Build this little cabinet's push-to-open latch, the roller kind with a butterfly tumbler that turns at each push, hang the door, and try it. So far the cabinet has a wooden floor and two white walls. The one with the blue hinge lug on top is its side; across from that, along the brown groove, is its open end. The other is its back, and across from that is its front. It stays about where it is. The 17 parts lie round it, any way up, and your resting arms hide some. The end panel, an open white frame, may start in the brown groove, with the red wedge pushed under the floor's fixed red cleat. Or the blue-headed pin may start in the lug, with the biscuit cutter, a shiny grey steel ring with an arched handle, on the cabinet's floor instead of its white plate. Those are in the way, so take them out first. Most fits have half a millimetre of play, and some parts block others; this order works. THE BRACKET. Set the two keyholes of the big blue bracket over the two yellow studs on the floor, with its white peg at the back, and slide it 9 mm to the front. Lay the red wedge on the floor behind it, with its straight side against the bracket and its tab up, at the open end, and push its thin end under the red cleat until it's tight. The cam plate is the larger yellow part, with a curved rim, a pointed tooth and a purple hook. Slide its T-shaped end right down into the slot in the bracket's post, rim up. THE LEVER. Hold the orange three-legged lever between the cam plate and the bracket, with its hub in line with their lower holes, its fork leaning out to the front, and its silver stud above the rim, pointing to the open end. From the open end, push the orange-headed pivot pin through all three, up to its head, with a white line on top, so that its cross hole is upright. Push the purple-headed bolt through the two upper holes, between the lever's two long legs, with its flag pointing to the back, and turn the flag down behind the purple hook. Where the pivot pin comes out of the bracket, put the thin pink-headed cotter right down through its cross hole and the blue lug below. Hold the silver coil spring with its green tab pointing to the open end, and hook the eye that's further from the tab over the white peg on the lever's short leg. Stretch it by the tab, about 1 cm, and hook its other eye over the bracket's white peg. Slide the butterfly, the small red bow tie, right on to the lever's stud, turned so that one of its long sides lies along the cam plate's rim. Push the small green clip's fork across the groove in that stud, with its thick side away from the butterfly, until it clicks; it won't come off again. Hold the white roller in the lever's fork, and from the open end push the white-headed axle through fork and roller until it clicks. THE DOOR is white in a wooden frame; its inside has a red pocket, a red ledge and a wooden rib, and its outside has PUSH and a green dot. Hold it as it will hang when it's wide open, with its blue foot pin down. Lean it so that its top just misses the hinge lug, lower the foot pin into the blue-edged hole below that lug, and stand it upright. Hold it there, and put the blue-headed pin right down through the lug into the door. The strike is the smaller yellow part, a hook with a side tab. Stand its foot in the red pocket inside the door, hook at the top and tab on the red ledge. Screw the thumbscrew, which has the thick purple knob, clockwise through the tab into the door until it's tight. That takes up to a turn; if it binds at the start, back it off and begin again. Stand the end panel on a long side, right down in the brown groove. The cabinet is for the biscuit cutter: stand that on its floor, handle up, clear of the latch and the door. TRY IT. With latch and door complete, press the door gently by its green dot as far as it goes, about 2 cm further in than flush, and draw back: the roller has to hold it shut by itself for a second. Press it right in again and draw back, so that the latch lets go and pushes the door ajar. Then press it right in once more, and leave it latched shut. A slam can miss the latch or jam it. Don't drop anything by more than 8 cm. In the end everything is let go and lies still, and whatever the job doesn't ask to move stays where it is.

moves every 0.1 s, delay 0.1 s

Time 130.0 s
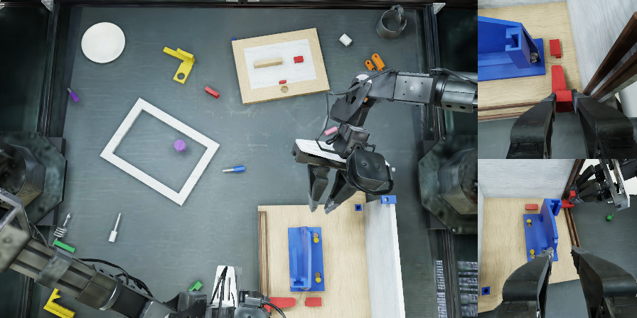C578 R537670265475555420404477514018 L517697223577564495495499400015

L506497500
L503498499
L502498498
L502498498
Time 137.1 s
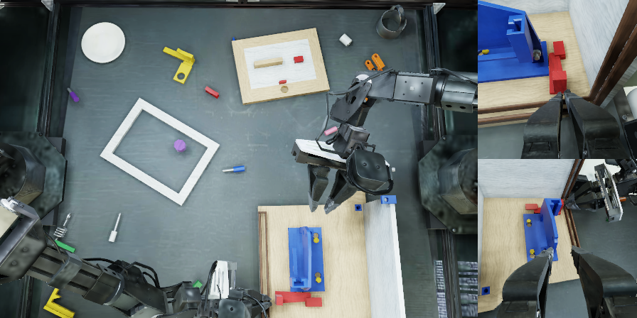C578 R537670265475555420404477514018 L517702225587549495494499400000

L498503501
L498503501500500500505
L498503500
L498503501
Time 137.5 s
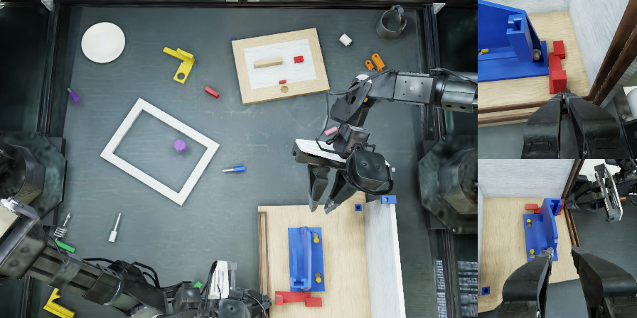C578 R537670265475555420404477514018 L517702225587549494494499400000

L498503502
L498503502
L498503502
L498503501
L498503502
L498503502
L498503502
L498503502
L498503502
L498502502
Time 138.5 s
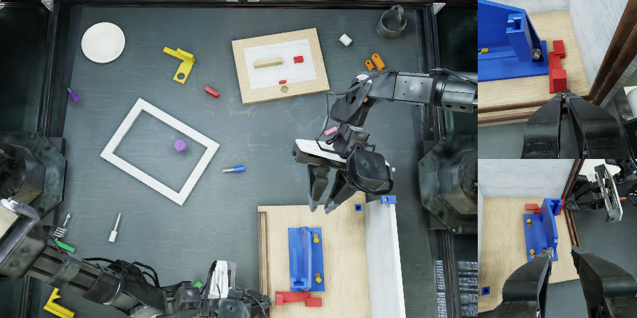C578 R537670265475555420404477514018 L517703225587549494494499400000

hold
hold
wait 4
L503500500493496501500
L506500498486493501500
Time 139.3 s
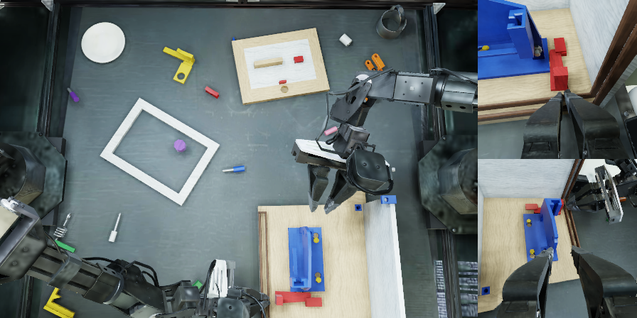C578 R537670265475555420404477514018 L516703225587549495495498400000

L508501499485492501500
L511500500491495500500
L512500501497498500500
L511499501
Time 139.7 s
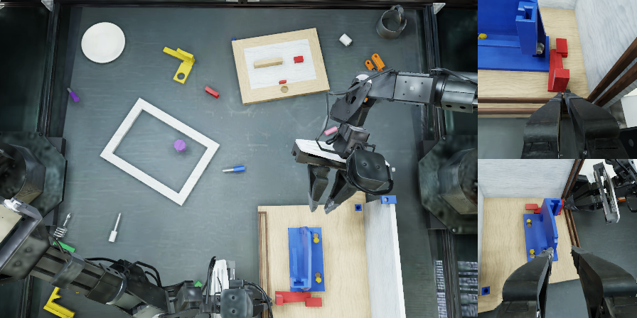C578 R537670265475555420404477514018 L517704224587550494502485401000

L500500500
L500500500
L500502501
hold
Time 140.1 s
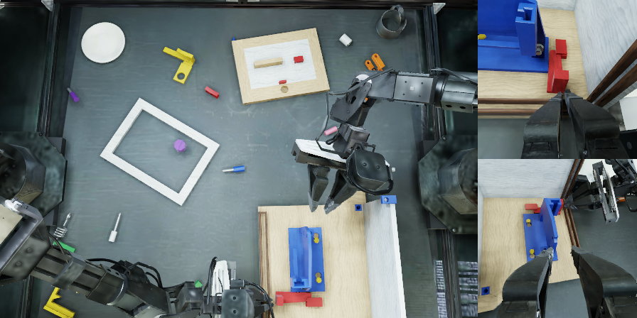C578 R537670265475555420404477514018 L518704224587549494502484401000

hold
L500501501500506501500
L501500501500512500500
L502500505501515500500
L503499506502516500500
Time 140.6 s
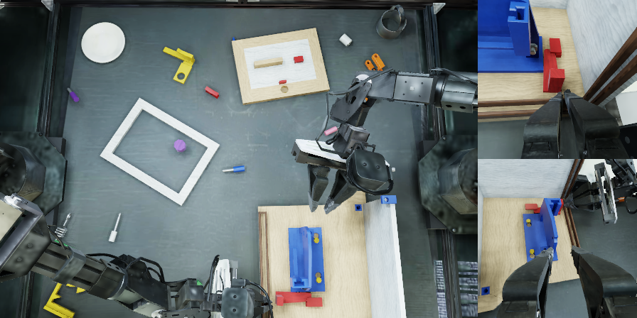C578 R537670265475555420404477514018 L517704223586549486494483402000

L502500508502516500500
L503499509502516500500
L503498509502511500500
L504499510502504500500
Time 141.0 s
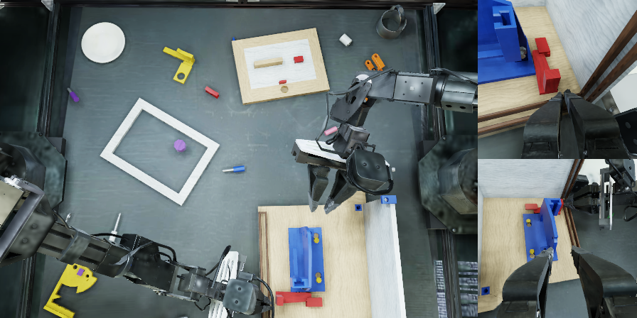C578 R537670265475555420404477514018 L517704223581550469475482405000

L504499511
L504499511
L504499511
L504499511
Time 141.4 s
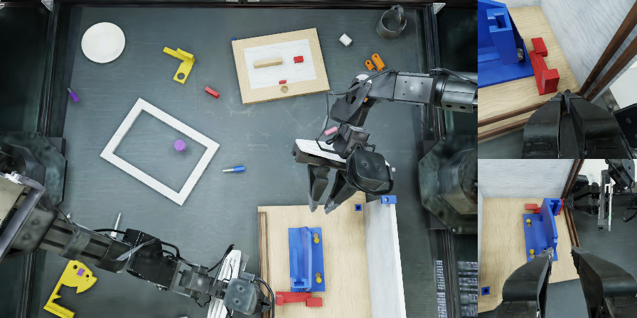C578 R537670265475555420404477514018 L517704223580550467471484406000

L504499511
L504499511
L505498511
L504498510
L504499509
L504499509
L504498508
L504499508
L507498508
L510499509
L511499509
L514499509
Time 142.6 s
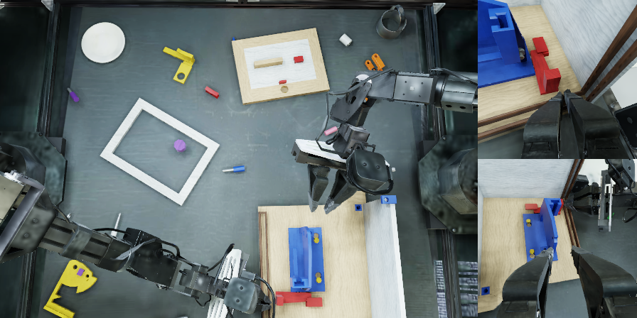C578 R537670265475555420404477514018 L517704223580551467471484406000

L500500500500500500500
L500500500
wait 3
L500498501
L501495501
L500492501
L499490500
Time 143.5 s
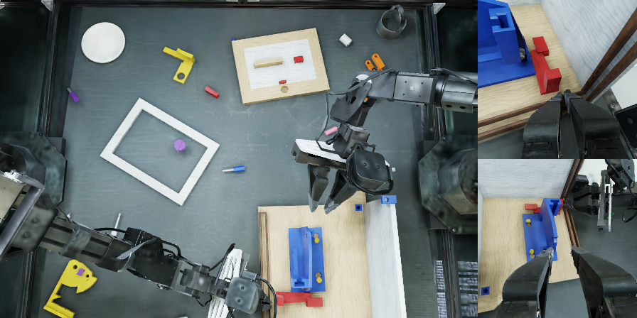C578 R537670265475555420404477514018 L517704223579551467472484405000

L501491502
L503491502499499498500
L503493501
L505493501499499497500
